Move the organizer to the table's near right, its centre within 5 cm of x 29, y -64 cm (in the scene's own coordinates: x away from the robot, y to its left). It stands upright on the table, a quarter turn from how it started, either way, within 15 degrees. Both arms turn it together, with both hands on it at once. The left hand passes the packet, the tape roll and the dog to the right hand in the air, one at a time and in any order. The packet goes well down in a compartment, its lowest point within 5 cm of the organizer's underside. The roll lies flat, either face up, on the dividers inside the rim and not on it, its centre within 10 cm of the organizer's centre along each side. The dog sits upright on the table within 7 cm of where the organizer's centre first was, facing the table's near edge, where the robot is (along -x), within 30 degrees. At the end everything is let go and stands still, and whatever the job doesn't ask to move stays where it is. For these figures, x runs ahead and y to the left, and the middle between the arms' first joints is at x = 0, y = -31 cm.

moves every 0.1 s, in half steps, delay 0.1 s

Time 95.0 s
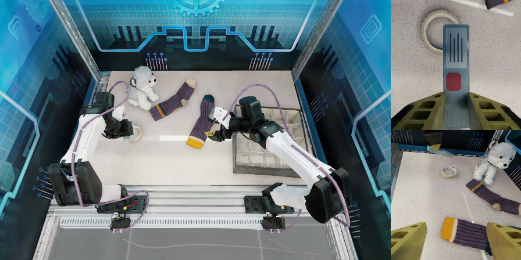C561 R506679354416546529522479595065 L425701357520595523598480501022

R498482504505500504500 L617448537548610471490
R497484502 L616446535551610469490
R498488501 L616444535553608467490
R498494501 L615442534555608466490
L617442530555608466490
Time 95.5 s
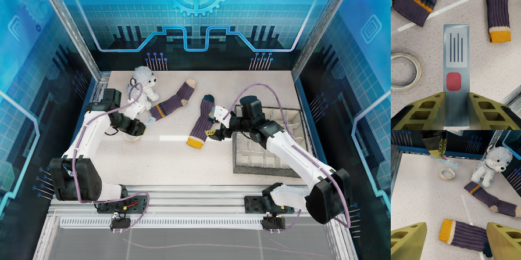C561 R506677354416544531523477595065 L441697361545586522575476439022

L618442517548608464490
L618446504542608463490
L631442508550606460490
L640440511556604458490
L655440508558598454490
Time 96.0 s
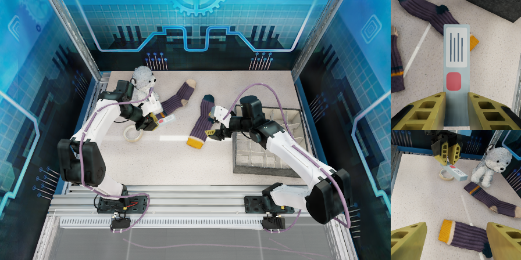C561 R506677355416544531523477595065 L460693365565575507520492402022

L667440507558594451490
L644446503549574455490
L616448504539558458490
L571452503525536465490
L547456504515522472490
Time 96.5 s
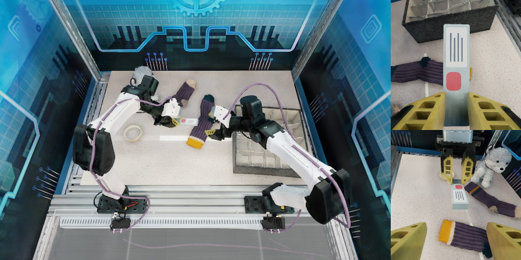C561 R506677355416544531523477595065 L480690366576565494478517404022

L535462497507514478490
L534464496502512479490
L526468491498508484490
L518472487495504486490
L518472487495504486490
